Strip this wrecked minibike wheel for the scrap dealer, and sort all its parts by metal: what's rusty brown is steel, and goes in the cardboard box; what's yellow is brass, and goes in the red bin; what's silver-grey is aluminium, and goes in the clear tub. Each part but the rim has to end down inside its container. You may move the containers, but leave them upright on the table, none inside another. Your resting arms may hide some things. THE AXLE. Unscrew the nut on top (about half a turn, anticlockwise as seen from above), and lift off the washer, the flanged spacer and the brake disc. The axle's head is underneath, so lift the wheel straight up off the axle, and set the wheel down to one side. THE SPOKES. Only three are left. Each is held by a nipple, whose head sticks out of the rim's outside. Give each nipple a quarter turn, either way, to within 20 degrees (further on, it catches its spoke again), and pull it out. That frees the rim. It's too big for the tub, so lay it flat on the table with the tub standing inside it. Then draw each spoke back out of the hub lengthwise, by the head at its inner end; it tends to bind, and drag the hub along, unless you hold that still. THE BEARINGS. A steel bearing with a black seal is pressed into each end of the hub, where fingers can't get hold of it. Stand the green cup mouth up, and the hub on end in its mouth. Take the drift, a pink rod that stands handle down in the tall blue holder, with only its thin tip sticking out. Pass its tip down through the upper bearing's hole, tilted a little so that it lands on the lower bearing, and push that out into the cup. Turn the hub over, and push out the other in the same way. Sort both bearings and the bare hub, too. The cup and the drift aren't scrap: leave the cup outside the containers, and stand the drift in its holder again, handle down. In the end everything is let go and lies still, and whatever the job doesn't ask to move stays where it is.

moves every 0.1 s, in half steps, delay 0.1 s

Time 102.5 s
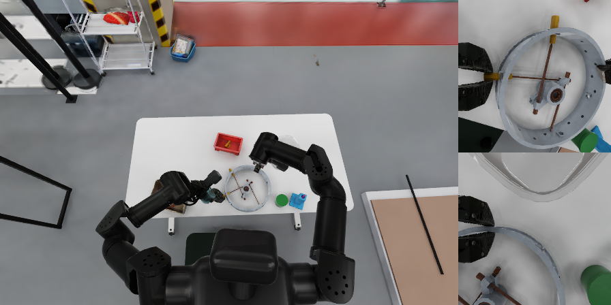C566 R545798358501600499452499413009e581687309 L499803322552585511550480416012e407723268

L498498496531502519490
L500498497532502521490
L501498496532500521490e515530478
L502498494532500518490e518530478
L504498495530502517490
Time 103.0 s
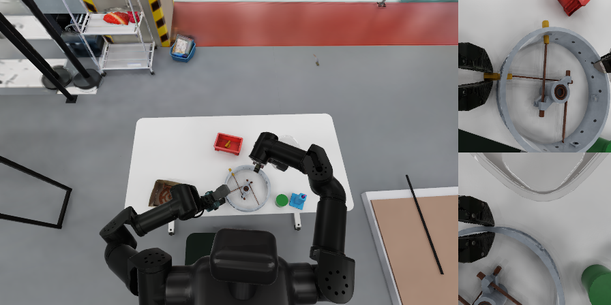C566 R545798358500600499452499413009e581687309 L498803322535585539551518416012e409729263

L504498495531502519490
L504498495531502519490
L504500495532502518490
L504500495532500518490
L505500494531500519490
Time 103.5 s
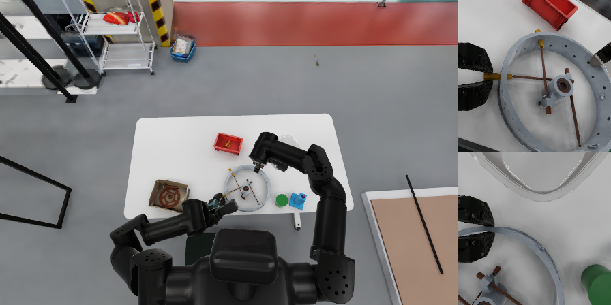C566 R545798358501600499452499413009e581687309 L498803322522576561545547424012e413735259

L505500494529502518490
L505500497529502518490
L489500488517500511490
L478502480
L469502481
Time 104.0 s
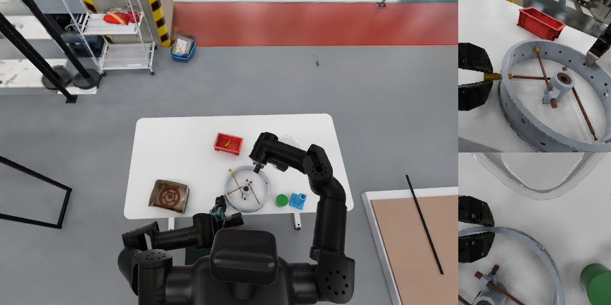C566 R544798357500600498452498412009e581687309 L497802321513563577539568437012e418739256

R508500506 L476506486e478484502
R514500511 L476508486e481484505
R518500512504502495493 L474510487
R520500513504502495493 L471510485
R523500516504502495493 L471512485
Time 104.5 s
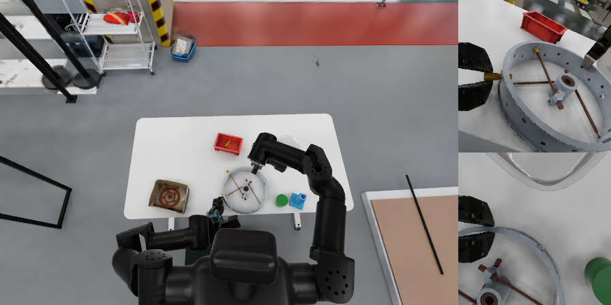C566 R541798355498600496453496412009e580687309 L494801319514562577540568438012e414737255

R527500517505502494493 L470514483498500506490
R529500518505502494492 L468514482498500506490
R531500519505504494493 L470516483496500505490
R518500507 L487504494
hold
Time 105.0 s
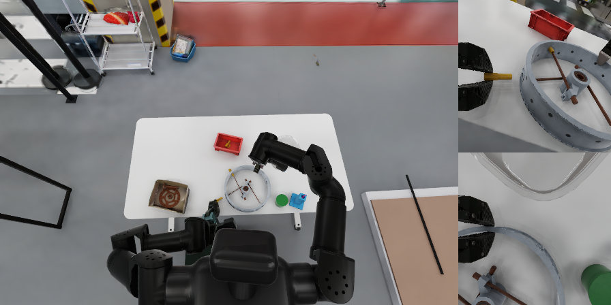C566 R545798358501600499451499413009e581687309 L489803316513564576538568437012e410734254

hold
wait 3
R500500500500500500523 L496474517
R497500500500500500522 L491450534
R497500500500500500519 L488434547
R500500500500500500508 L497452559498494493490
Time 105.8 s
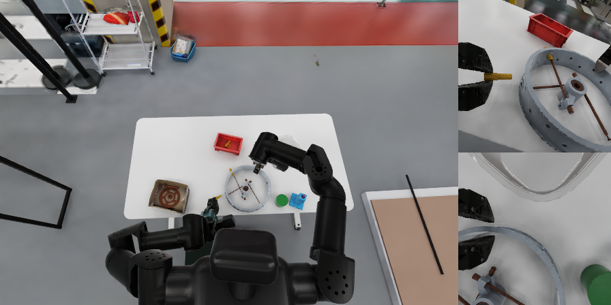C566 R545798358501600499451499413027e581687309 L488796320513564576538567436012e410733256

L506470569493488487490
L510478574491486485490
L512484574491486485490
L516490577490484484490
L517494575490484484490
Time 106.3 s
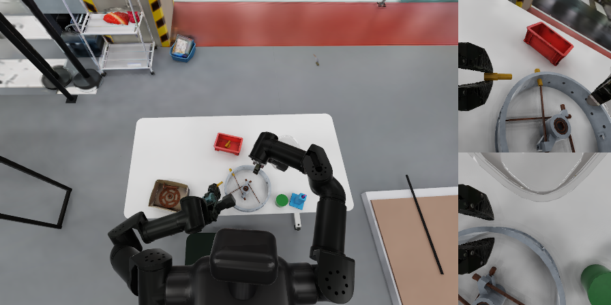C566 R545798358501600499451499413029e581687309 L491792335514569571551557435012e413733262

R498470499500504500500 L517492575490484484490e529494544
R498440499500508500500 L517494575490484484490e528490545
R498420509502510501500 L515490581491484485490
R500434510503518500500 L517494575490486484490
R499450507503526500500 L517494575488484483490
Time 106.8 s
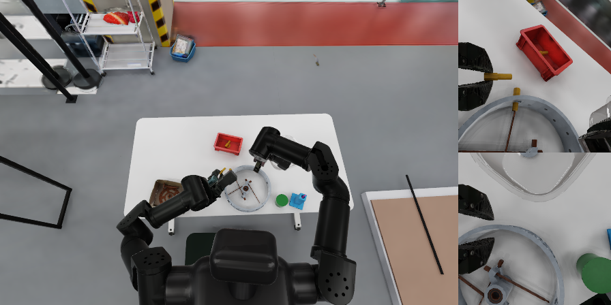C566 R546787357502600498444500417029e583683309 L496791354515574565568540438012e422732273

R497460503502528501500 L515494574490484484490
R499472494500528503500 L520492575490484484490
R498480486500528503500 L518494573488486483490
R501484483499528502500e515488497 L518492573488486483490
R501488480499528502500e518482497 L515492574490484484490
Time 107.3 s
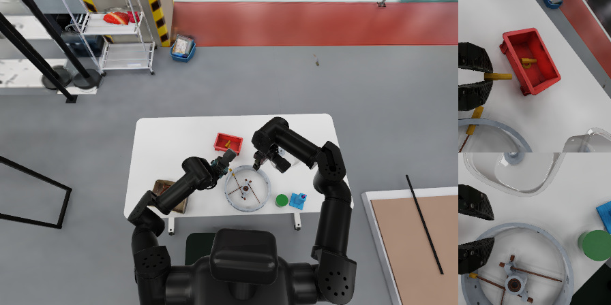C566 R544780355501600499427500432029e585682308 L500790370518578559579525444012e431730281

R511486486503528497500 L521494573488484483490
R508490481501528498500 L518494571488484483490
R504494475500526500500 L517492572490484484490
R506496474500526500500 L518494573488486483490
R506496474500526500500 L519494572490486484490
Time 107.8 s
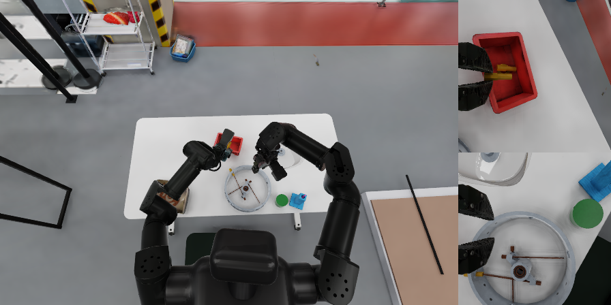C566 R545778348501600499411500454029e594680305 L505790389524582553589504454012e443724291

R503496464500532500500 L508492545493490492490
R504496457500538500500 L502494514
R504498450500540500500 L499500502
R502500450500540500500 Le491490505
R501500447500538500500 Le488488506
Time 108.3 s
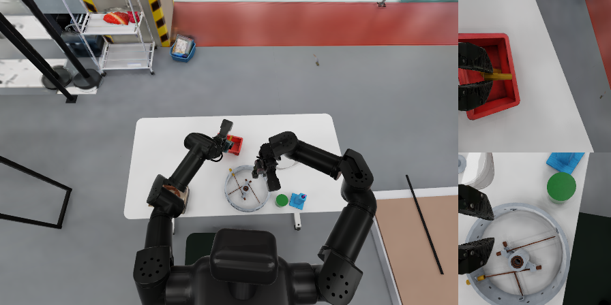C566 R545777339500600499401500486029e607681299 L507789395526582551590498457012e449718296

R501502444500538500500 L493502502
R501502444499538502500
R500502446499540502500
R500500449500540500500 L503502497
R497500446500538500500e532528469
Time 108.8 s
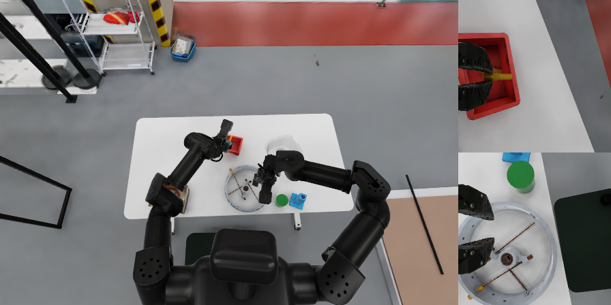C566 R545777326500600500403501523029e617684292 L507789395525582551590499457012e448717297

R498500448499538502500e527530470
R497504449500540503500
R498504452500540500500 Le489490504
R498506452500538500500 Le488488506
R497508459500538500500 L494500501
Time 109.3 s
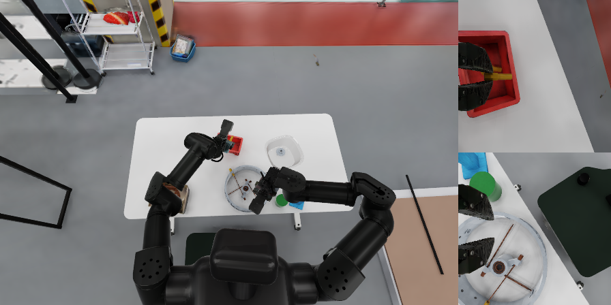C566 R545778314500600500418500557029e621689287 L506789395525582551591500457012e447716297

R498512460499538502500
R497520469500536503500
R496524479502532501500
R497520488500522500500
R495518493500516500500e490528500
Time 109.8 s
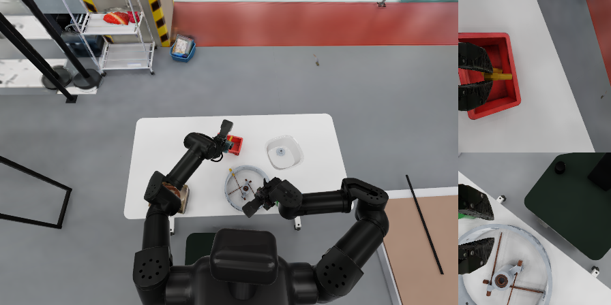C566 R545782308500600500437500578029e620695286 L506789395524582551591500458012e447716298

R497516500500514500500e491526498
R498516499500514500500
R500514503500514500500 Le491490505
R497514500500512500500 Le491488505
R499514502500512500500 L493500502
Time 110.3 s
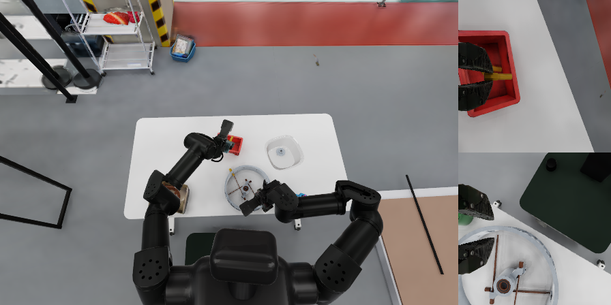C566 R545786308500600500447500585029e618700287 L507789395525582551590499457012e446715298

R499510502500508500500
R500504503
L501504498
hold
hold
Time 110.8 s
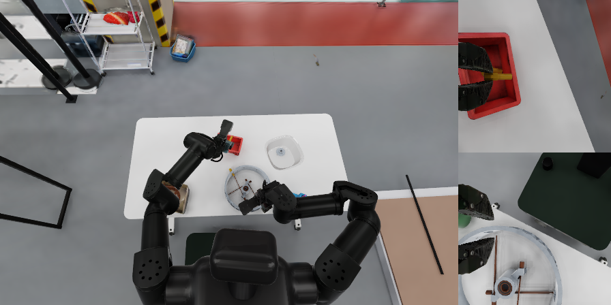C566 R545787308500600500451500587029e617702287 L506789395524582551591500457012e446714298

hold
hold
hold
R498518499 L500512500
R498532496500502500500 L499522502
R499536492 L501528498
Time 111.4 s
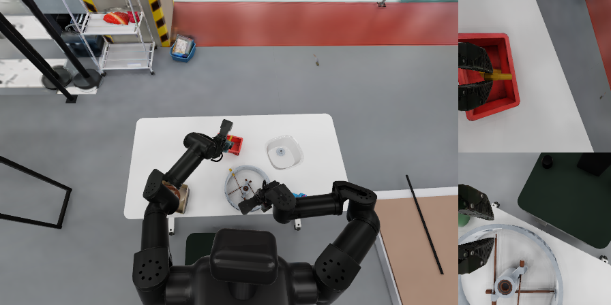C566 R544789308500600500452500588029e617702287 L506790395524582552591500458012e446714298

R499528494 L504524495
R500522497 L504522495
R500518500 L504520495
R500516500 L504520495
R501516498 L504520495
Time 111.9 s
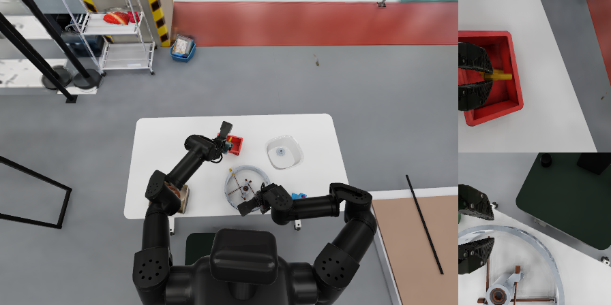C566 R544795308500600500452500588029e616706286 L506794396524582552591500458012e447715298

R500516497 L504518495
R500516497 L504518495
R500510500 L505514497
R500504500 L505510497
L504506495e496494502
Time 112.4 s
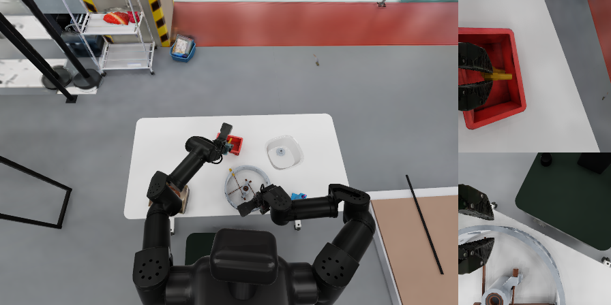C566 R544798307500600500452500588029e615707286 L506797396524582552591500458012e448716298

R500502500502500501471 L504504495500502500514e495494503
R500502500502502501471 L497500500502500501511
R501500498500500500479 L502498501502500501509
R500498500500500500493 L503502497
R502498501500500500493 L503504497
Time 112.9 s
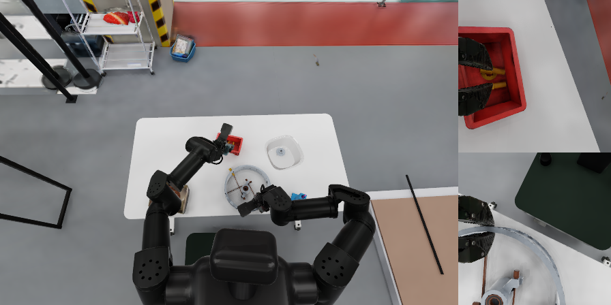C566 R544799307500600500453500588009e615707285 L506798395524582552591500458022e448715298

R500498503500500500492
hold
hold
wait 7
R500496500 L499470494498502499500
R500492500 L500440487497502497500
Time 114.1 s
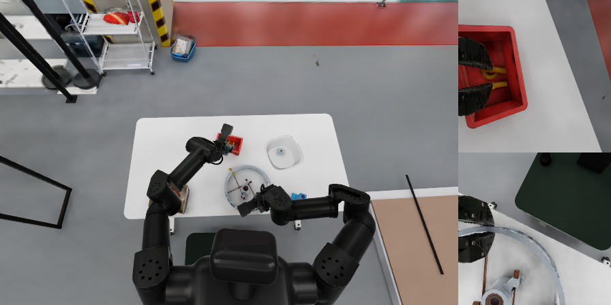C566 R544798307500600500453500588009e616707285 L506797394524582551590500457022e447715298

R498490499 L498432493
R505494504502494501492 L497452469496508492500
R511498509502486501492 L493470441489514488500
R517500511501484498492 L487478430487514487500
R512500510501490498492 L493486454492508491500
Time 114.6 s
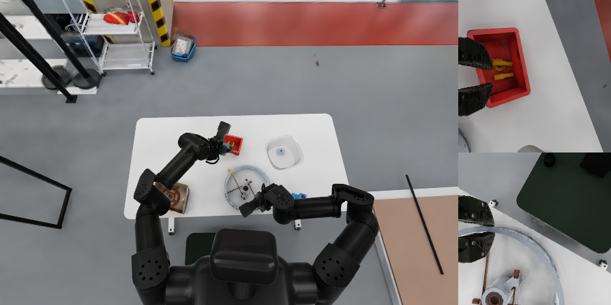C566 R546797308499600500446500584009e618704285 L506785384534583544587491451022e436713296

R511500509500488500492 L493488451489510491500
R512500510500484500492 L496484435486514489500
R518500512501484498492 L489480430487514487500
R514500508501490498492 L492488453492508491500
R512500510500490500492 L492494450491510492500
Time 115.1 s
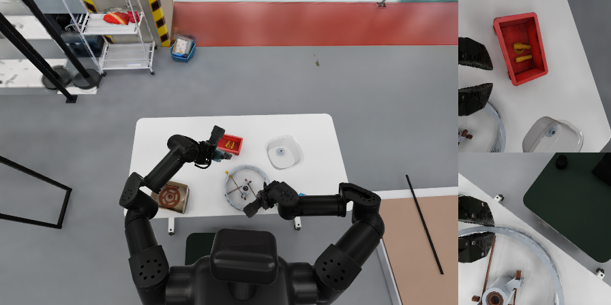C566 R548797310500600500437500577009e621701284 L504781371545583533580478445022e426713292

R512500510500486500492 L495494432489514488500
R517500514501484498492 L489492424486514486500e460510470
R511502509501488498492 L490498446489510491500
R511502512500490500492 L492502450491510492500
R511500512500486500492 L494506434489512488500
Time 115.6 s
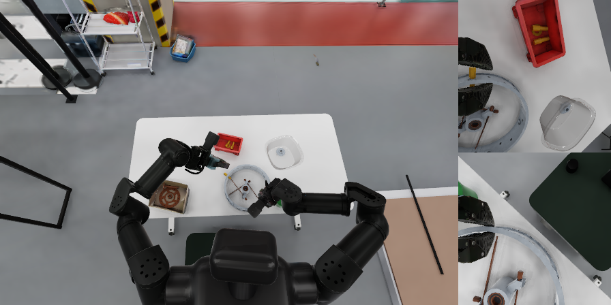C566 R551797313500600500428500570009e622698283 L503779358555581520572466440022e419714288

R516500515500484500492 L487512423486514489500
R510500510500488500492 L491510447489510491500
R511500512501490498492 L492514450491510492500
R508500512501486498492 L493520435488512490500
R513502516500484500492 L487528423486514489500
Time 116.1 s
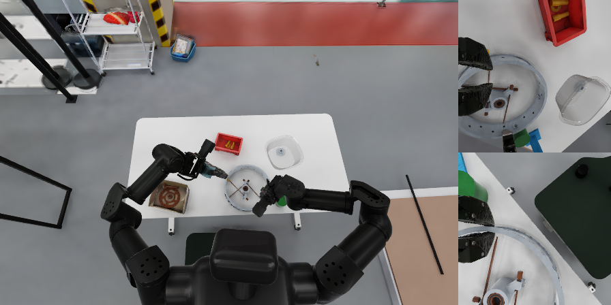C566 R553797315500600500420500560009e624696282 L502780343564577506562454436022e412714283

R510502510500488500492e506500492 L490520448491510492500
R511500512501490498492e505502494 L490522448492510494500
R507502511500486500492 L494524437490512490500
R510502513500484500492 L489536424486514489500
R507500513502490501492 L491526447489510494500
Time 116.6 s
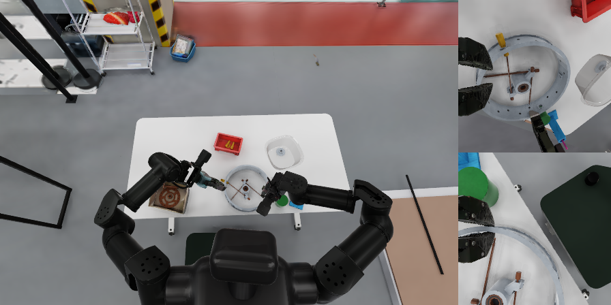C566 R555797318500600499413500549009e624695282 L501785328571570492550442435022e407715277

R508500512502490501493 L492524450489508494500
R507502513500484500492 L493524438489512488500
R509502517501484498492 L489536424486514489500
R504500514501490498492 L493526445489510494500
R506500515500484500492 L496514476
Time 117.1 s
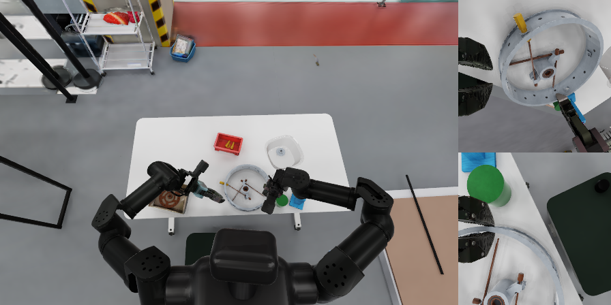C566 R557797322500600500408500538009e624693283 L499792312575562478537432437022e405717273

R508500522500476500492 L497504495
R509500530500474500492 L497502497
R505500529500474500492 L497502497
R505502529501472498492
R503502528501472498492
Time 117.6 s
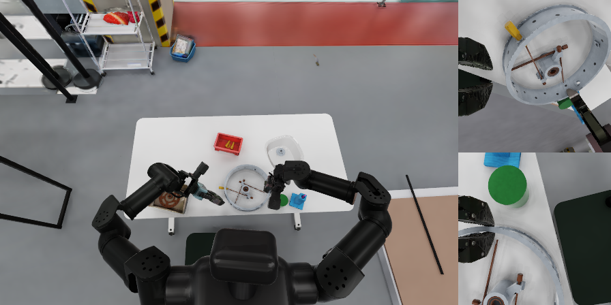C566 R559797327500600500402500518009e621692287 L499792312575562477537432437022e405717273

R503500528500474500492
R502500530500474500492
R501500531501474498492e475504521
R497500529500472500492e473506522
R493502528499474502492
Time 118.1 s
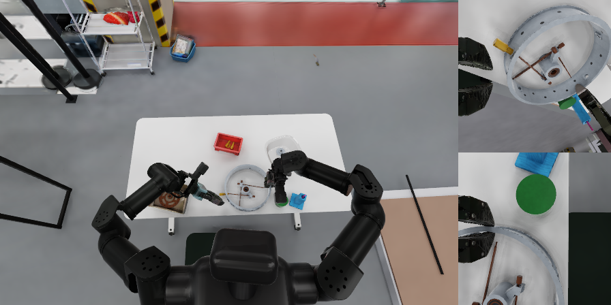C566 R560797335500600500400500493009e615690292 L499792312575562477537432437022e405717272

R493502528500474500492
R492500529501474498492
R492500527500472500492
R490500525500472500492
R492500527501476498492
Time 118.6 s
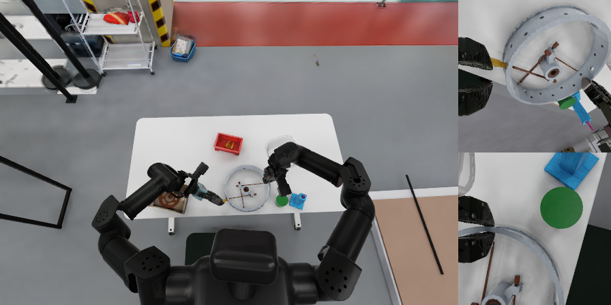C566 R558797341500600500405500469009e607690298 L499792312575562477537432437022e405717272

R492500517500484500492
R493500512500488500492
R494500513500486500492
R490500515500486500492
R493498512500488500492
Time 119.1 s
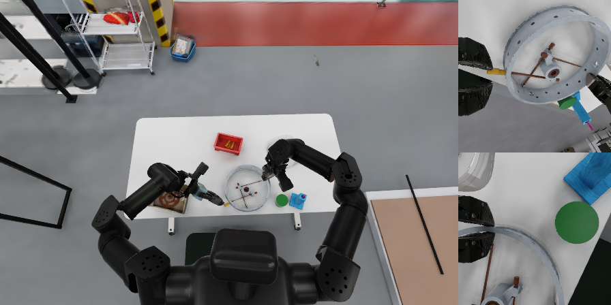C566 R557797345500600500411500455009e601689302 L499792312575562477537432437022e405717272

R495504506500494500492
R497510503
R498510499
R500508497
R498506496
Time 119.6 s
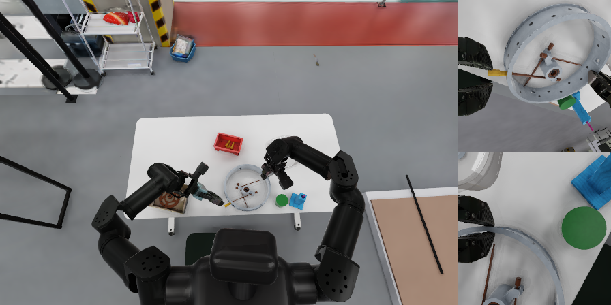C566 R556798347500600500412500452009e599689303 L499792312575562477537432437022e405717272

R498506496
R500506497
R498506496
R500504497
R500502497
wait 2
L504510498
L507520495500502500500
